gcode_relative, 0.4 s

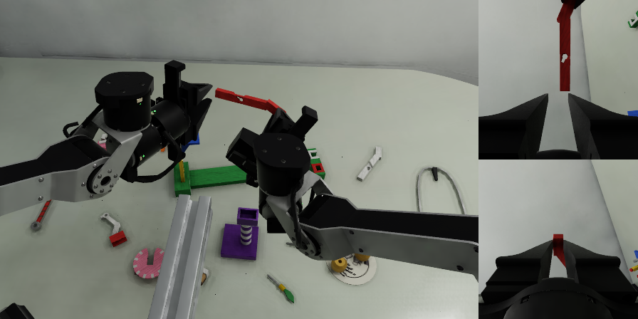R 351 -62 290, 100 3 -6, -6 47 -88, 14. L 371 58 312, 88 -44 -19, -17 7 -98, 25. Camera -122 -37 708, 66 5 -75, 8 -100 0

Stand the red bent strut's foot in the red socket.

T1 G91 G1 X-0.2 Y3.7 Z3.9 A-0.8 B-1.4 C0.2 S0.0
T2 G91 G1 X-0.1 Y0.0 Z0.1 A0.0 B-0.1 C0.0 S25.5
